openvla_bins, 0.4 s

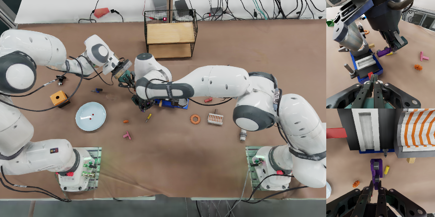R -114 6 1027, -7 65 75, 97 22 -10, 12. L -170 -123 1064, 57 64 51, -62 74 -25, 0. Camera 1055, -2 -33 -94

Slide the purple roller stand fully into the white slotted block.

128 129 128 128 128 127 1 128 128 128 128 128 128 1
